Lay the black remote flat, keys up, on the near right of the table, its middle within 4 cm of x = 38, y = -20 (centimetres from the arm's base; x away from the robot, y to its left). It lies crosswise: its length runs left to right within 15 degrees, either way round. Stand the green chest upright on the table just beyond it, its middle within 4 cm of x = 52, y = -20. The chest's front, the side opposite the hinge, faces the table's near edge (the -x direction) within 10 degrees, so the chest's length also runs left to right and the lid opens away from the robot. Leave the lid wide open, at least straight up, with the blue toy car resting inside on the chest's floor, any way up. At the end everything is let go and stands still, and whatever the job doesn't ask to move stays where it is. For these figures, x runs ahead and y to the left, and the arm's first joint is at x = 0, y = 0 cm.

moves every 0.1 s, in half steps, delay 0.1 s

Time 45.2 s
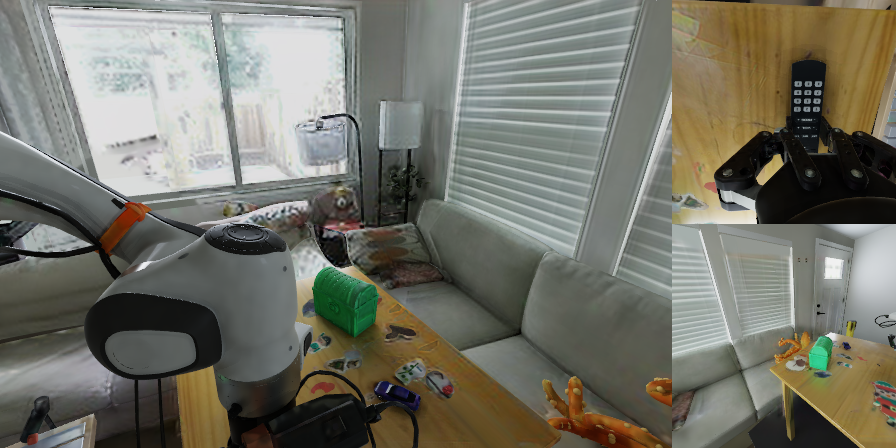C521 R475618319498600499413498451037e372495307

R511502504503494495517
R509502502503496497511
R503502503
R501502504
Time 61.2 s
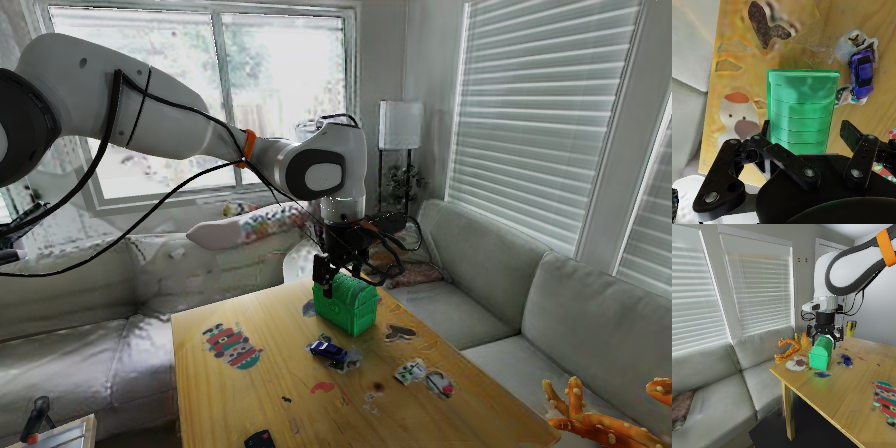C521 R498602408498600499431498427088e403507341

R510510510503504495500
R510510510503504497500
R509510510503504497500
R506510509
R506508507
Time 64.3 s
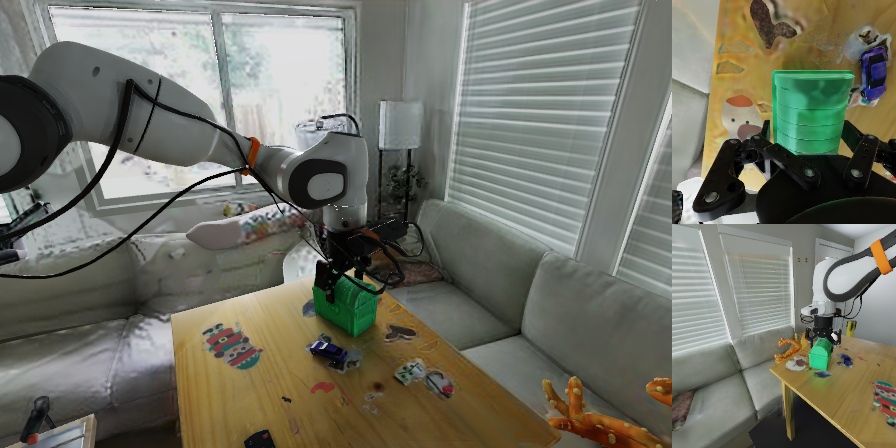C521 R499606409499600500430499429086e405508343

R502508502500500498460
R500510500500500498460
R500508500500500498460
R500508500500500498460
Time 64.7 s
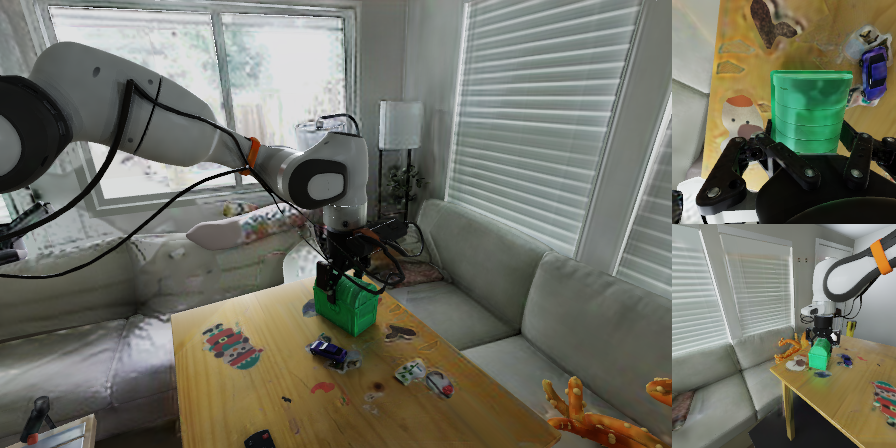C521 R500606409499600500430499429081e405508343

R500498500
R500490498
R498472498
R497452497
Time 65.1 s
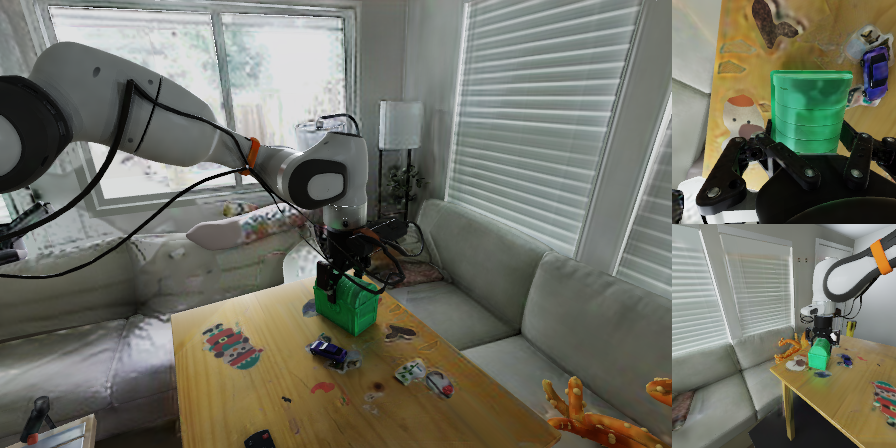C521 R500606410500600501430500429081e405508342

R495444495
R494436493
R491444490
R489454488
R489464488
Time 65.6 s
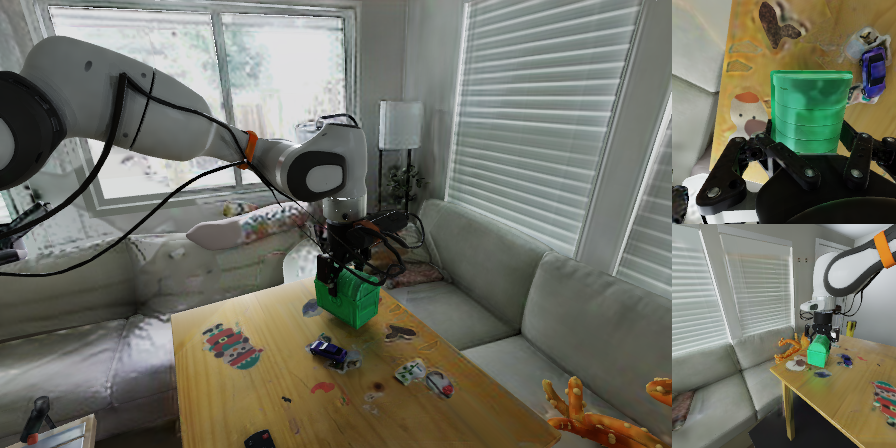C521 R500602411501600502430502428081e404507342

R491470488
R493474489
R496482491
R498492492
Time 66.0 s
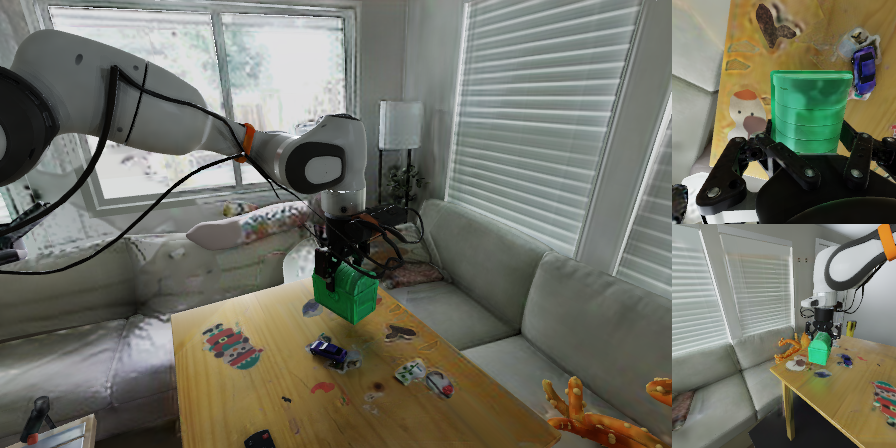C521 R499598410500600501430500429081e403507341

R501500496
R502504498
R502506500
R502504500
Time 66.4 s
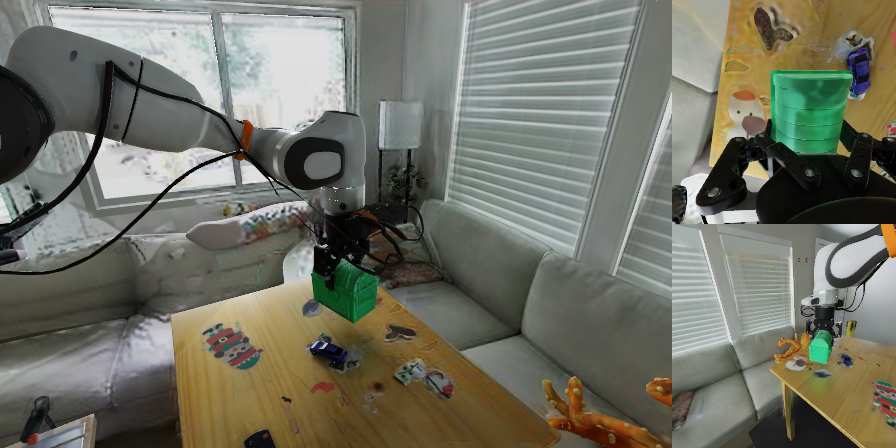C521 R499597409500600500430500429081e403506341

R502504502
R502504502
R500504502
R500504502
R500504502
R502504502
R502504500
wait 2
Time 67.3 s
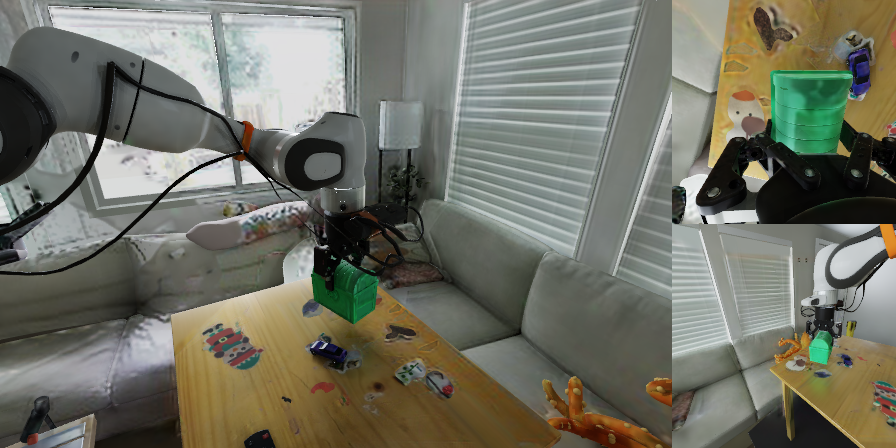C521 R499598409500600500430500429081e403506341

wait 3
R502490491
R503482479502502500490
R507466441502506500490
R507450406502508500490
R504444364500512500490
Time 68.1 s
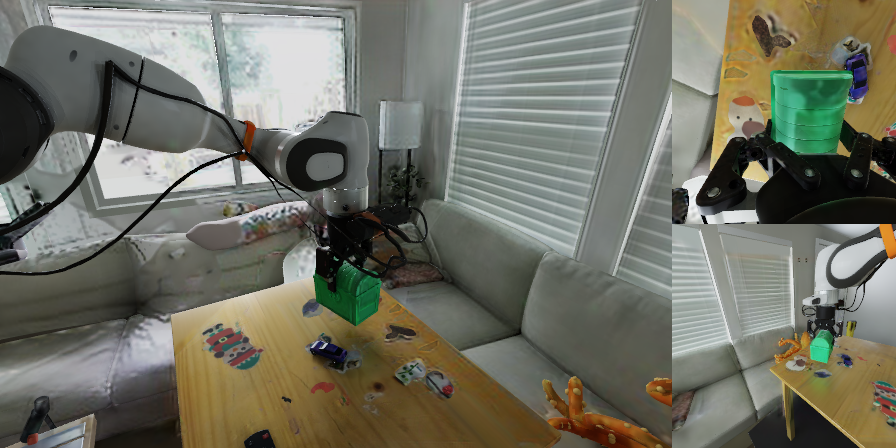C521 R502596404500600500428500431081e402505339

R497448333500514500490
R489462316500514502490
R483474311500512502490
R482492313500512502490
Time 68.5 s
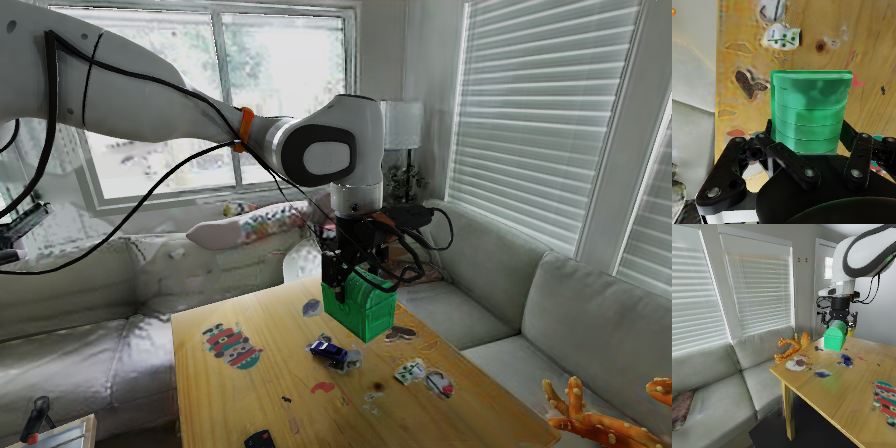C521 R506590380501600500421500438081e398501331

R483504317502512502490
R485524327502512502490
R489538336504512499490
R489560363503508497490
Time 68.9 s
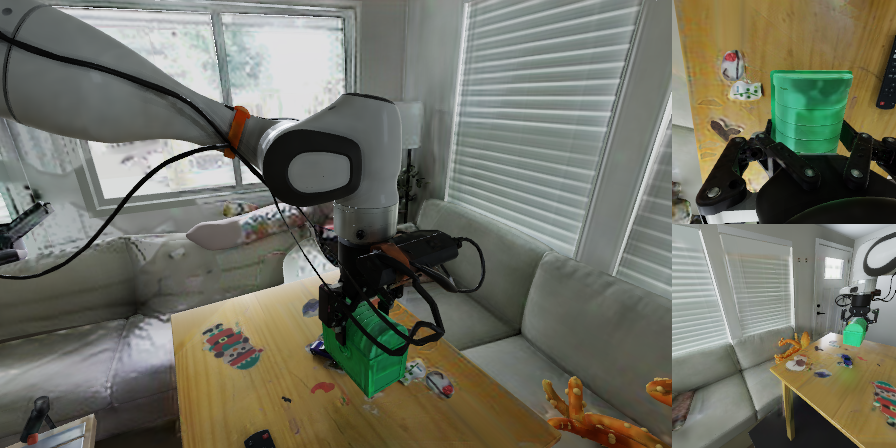C521 R506592352499600499416498446081e394499324

R491574389503506497490
R488572431
R489564461
R493544487
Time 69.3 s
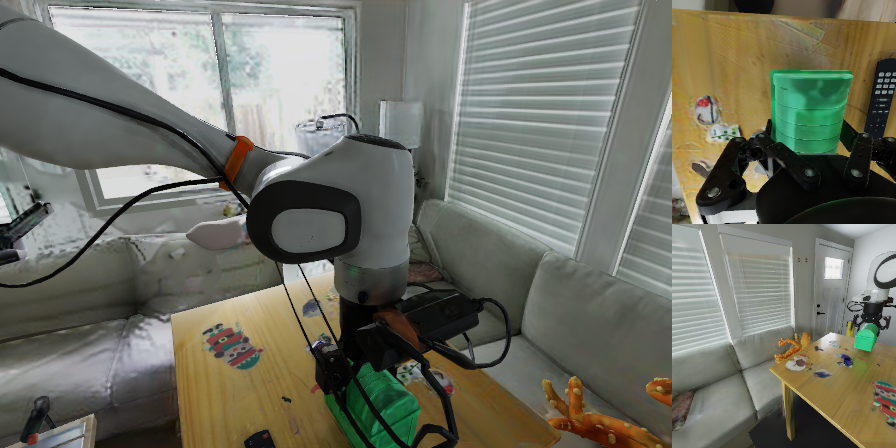C521 R506603337499600499413498450081e394498321

R496528499
R498514500
R500504502
R500500502503498497514
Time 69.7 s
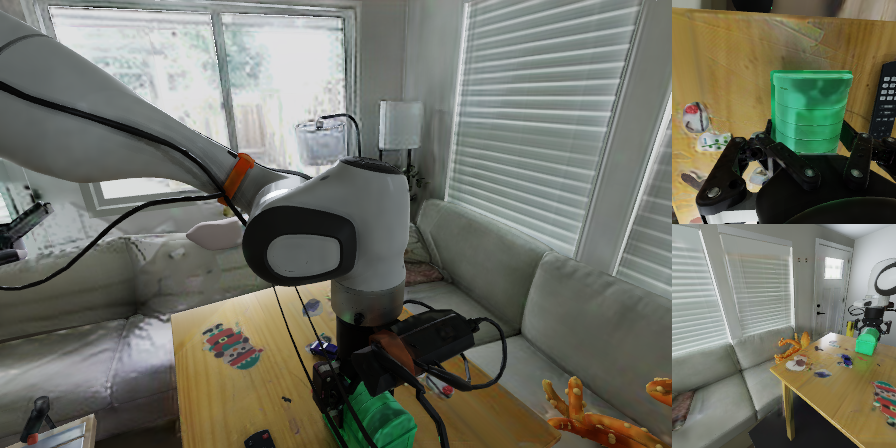C521 R505606337499600498414498450081e394498321

R500500502503498497508
R500500502503498497507
hold
R494502501
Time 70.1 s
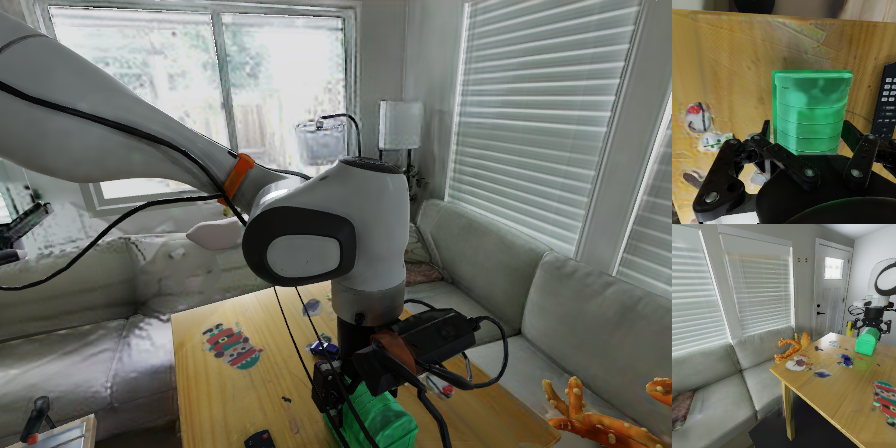C521 R506606337500600499414500449088e394498321

R493500504
R493500506
R495496505
R497496503
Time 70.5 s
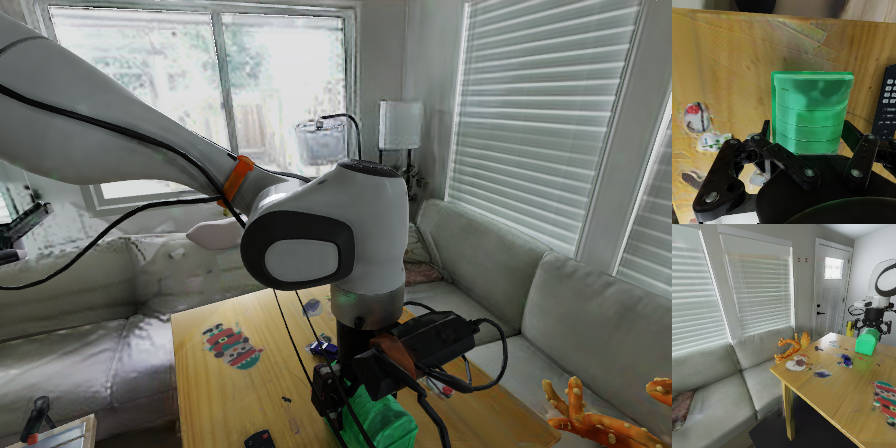C521 R505607337500600500414500449088e394498321

R496496501
hold
hold
hold
